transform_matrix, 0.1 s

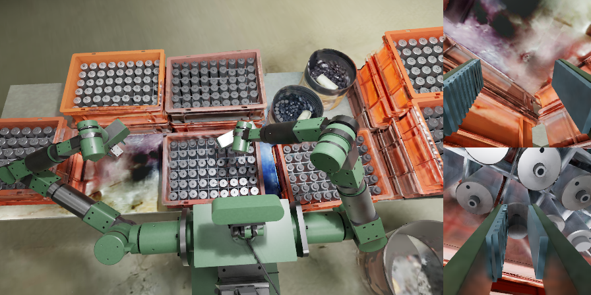R 386 -7 114, 22 10 -97, -42 91 0, 16. L 334 441 240, 16 14 -98, -68 74 0, 59. Camera -24 52 1128, 35 -1 -94, -6 -100 -1
right matrix: -0.881 -0.419 0.221 0.386 -0.407 0.908 0.100 -0.007 -0.242 -0.002 -0.970 0.114; gripper: 0.016
left matrix: -0.719 -0.677 0.156 0.334 -0.662 0.736 0.143 0.441 -0.212 0.000 -0.977 0.240; gripper: 0.059

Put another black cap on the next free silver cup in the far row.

right matrix: -0.881 -0.420 0.218 0.386 -0.409 0.908 0.095 -0.007 -0.238 -0.006 -0.971 0.111; gripper: 0.000
left matrix: -0.721 -0.675 0.154 0.335 -0.661 0.737 0.140 0.439 -0.208 -0.001 -0.978 0.239; gripper: 0.060
